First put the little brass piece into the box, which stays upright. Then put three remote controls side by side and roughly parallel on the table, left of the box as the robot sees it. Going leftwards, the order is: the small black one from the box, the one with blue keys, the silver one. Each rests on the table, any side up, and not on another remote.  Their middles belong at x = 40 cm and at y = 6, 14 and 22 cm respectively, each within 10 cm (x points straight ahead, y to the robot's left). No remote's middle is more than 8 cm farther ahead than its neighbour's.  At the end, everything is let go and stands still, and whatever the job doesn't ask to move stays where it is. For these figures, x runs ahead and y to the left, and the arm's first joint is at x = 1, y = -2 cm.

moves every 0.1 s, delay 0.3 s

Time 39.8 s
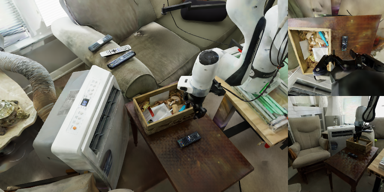C553 R553704388499600496546497411065e606547423

R486478529502494500500
R480485530502495500500
R476491532501495499500
R470494536501494498500
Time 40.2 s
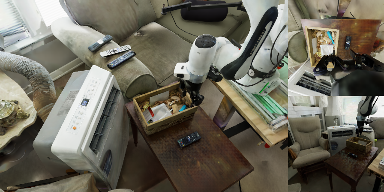C553 R548696397498600498550499414065e617542423

R475496530501495498500
R473500530501494498500
R471503531501494498500
R467505535501493498500
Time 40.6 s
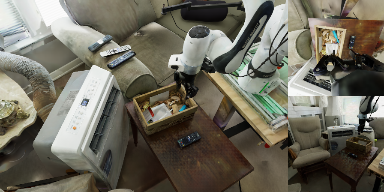C553 R542693405497600499552500414065e618542425

R473506529501494498500
R471507530501494497500
R470507531501494497500
R466507535501493497500
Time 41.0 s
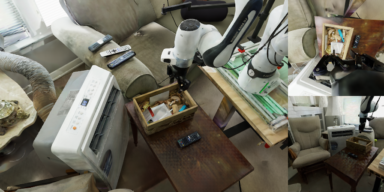C553 R534692414497600499554501416065e614543428

R472506529500494498500
R471507530500494498505e474512522
R470508532501493498505e474513523
R466507536501493498500
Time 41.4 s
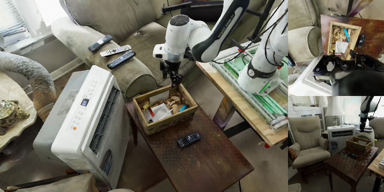C553 R526693422497600499556501417065e609545432

R472507528500494497500
R470507528500494497500
R469507530500494498500
R465507535501493498500
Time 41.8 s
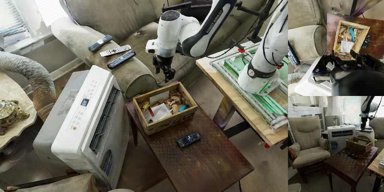C553 R518694431498600499558501419070e603547436

R472507530501494498500
R471508532501494498500
R469509534501494498500
R466508538501493498500
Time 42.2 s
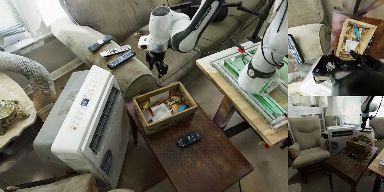C553 R510694439498600499561500420070e599551441

R472508532501494498500
R471508533501494498500
R470509534501494497500
R466509538501493497500
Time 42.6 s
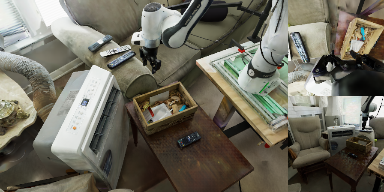C553 R502695447498600499563501422070e594554445

R472508532501494498500
R470509534501494498500
R469510535501494498500
R466509539501493498500
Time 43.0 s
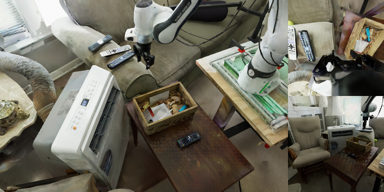C553 R494695455498600499565500424070e589559449

R472509533501494498500
R471511535501495498500
R470512536501496498500
R466512540501496498500
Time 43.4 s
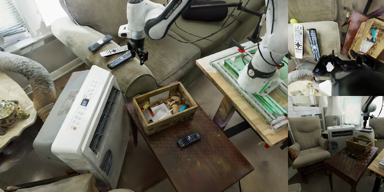C553 R486696463498600499567500426070e585564453

R472511533501496498500
R471514535501496498500
R471516535501496498500
R470517536501497498500
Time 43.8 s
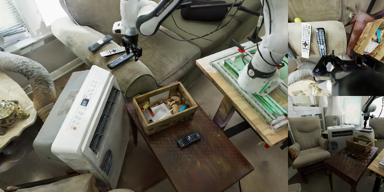C553 R479697472499600499568500426070e581570456

R472517534501497498500
R476518531501497498500
R479517527502497498500
R483516523502497498500
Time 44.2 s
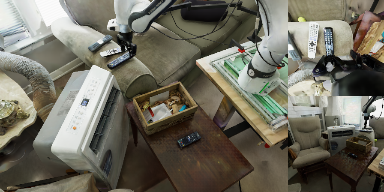C553 R471699479499600498568500427070e576578459

R486514520502497498500
R488512518502497498500
R490511516502496498500
R491510515502496498500
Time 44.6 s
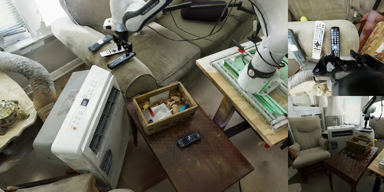C553 R466702484499600498568499426070e573585461

R492510515502497498500
R492511515502497498500
R495510513503497498500
R497509510503497498500
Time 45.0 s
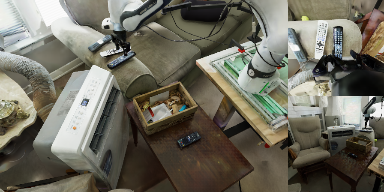C553 R464703487499600498568499427070e571589462

R499508508503497498500
R500507508503497498500
R501506508503497498500
R501506509503497498500
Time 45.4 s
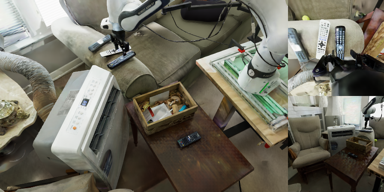C553 R462704488498600498568499427070e570591463

R501506507502497498500
R500505504
R499503502
hold
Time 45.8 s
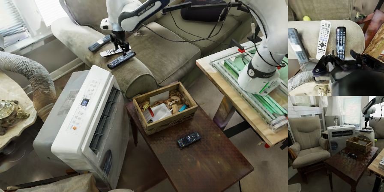C553 R463704489500600500569500428070e570592463

hold
hold
R501498500
hold
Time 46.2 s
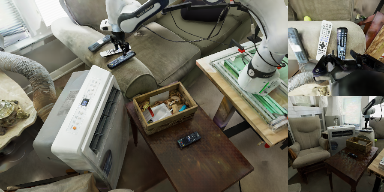C553 R462705490500600500570500429070e569594463

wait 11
R502510499
R503519498
R502519498500501500500
R499524498
R496525499
R494524499
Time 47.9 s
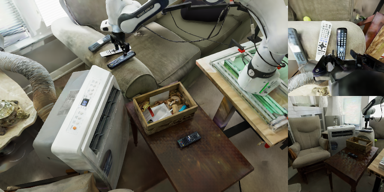C553 R464707490502600500570498429070e569594463

R493522499501501503500
R493520500501501503500
R492518500501501503500
R492516500
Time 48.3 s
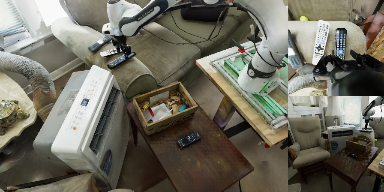C553 R465712489503600499570497429070e569596463

R492516500
R492516500501501503500
R492515500501501502500
R491512501502501502500
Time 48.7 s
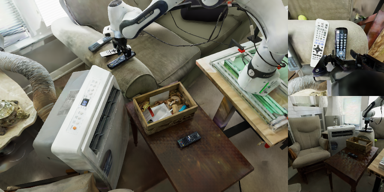C553 R465716489503600499570497429070e568598463

R491510501502501503500
R490508501502501503500
R490507501502501503500
R490507501502501503500
